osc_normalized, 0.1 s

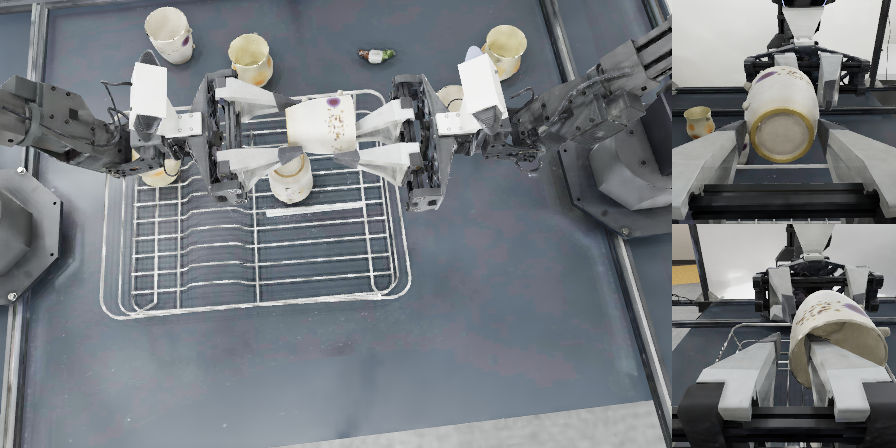R -12 -40 228, 1 100 5, 100 -1 1, 18. L 18 17 221, -1 -100 5, -100 1 0, 53. Camera -298 -9 794, 33 -2 -94, -11 -99 -2

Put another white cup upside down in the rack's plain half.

[-0.001, -0.013, -0.005, -0.004, 0.005, 0.000, 0.41, 0.000, 0.009, -0.002, 0.000, 0.000, 0.000, 0.59]
